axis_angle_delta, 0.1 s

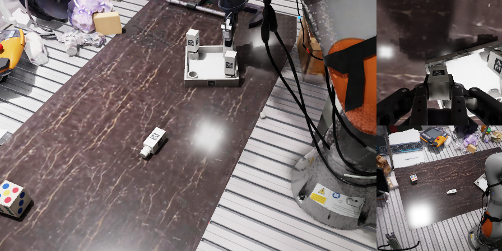R 417 -338 74, 1 0 -100, -16 99 0, 31. Camera 94 541 756, 31 -57 -76, -89 -45 -3

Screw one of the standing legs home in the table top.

position: 0.3 0.3 0.0; rotation: 0.31 -0.74 0.60 0.4; gripper: 0.0
